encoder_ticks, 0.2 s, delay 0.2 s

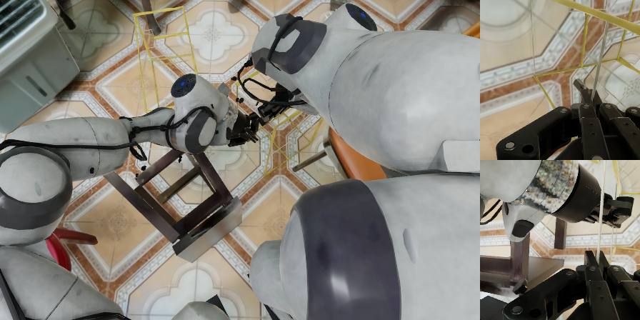R joints -36 -15 6 -154 34 131 119, 369 -272 364, 17 38 -91, 12 -92 -36, 5. L joints 23 64 -56 -119 44 152 120, 410 -274 182, -23 -44 -87, 12 -90 42, 4. Camera 66 -17 1058, 32 -19 -93, -52 -86 0
1634,1882,2122,301,2438,3536,3398,5,2312,2778,1415,694,2543,3779,3415,4

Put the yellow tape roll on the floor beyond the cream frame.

1637,1884,2122,301,2436,3538,3404,56,2312,2783,1415,696,2543,3773,3417,39
